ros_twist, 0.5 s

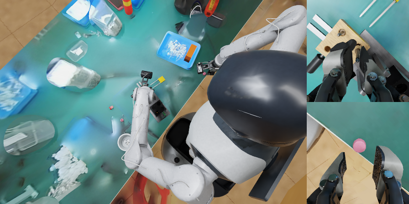R 205 -392 55, 15 14 -98, 71 -71 1, 39. L 435 -25 92, 21 -37 -90, -86 -50 0, 4. Camera 215 203 1179, 12 -16 -98, -77 -63 1

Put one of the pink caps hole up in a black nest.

right_twist: {linear: {x: 0.002, y: 0.000, z: -0.035}, angular: {x: 0.00, y: 0.00, z: 0.00}}
right_gripper: {position: 0.038}
left_twist: {linear: {x: -0.001, y: 0.000, z: -0.025}, angular: {x: 0.00, y: 0.00, z: 0.00}}
left_gripper: {position: 0.000}
